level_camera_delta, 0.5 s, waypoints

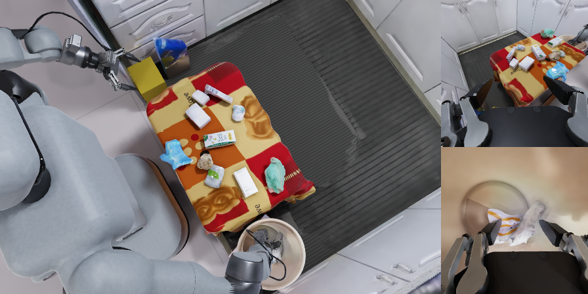R 230 1428 -146, 33 94 6, 92 -34 19, 79. L -284 972 460, 78 62 -5, -6 0 -100, 100. Camera 1700, 0 98 21, 100 0 0

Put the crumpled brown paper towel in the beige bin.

R485429485490502508502 L500500500
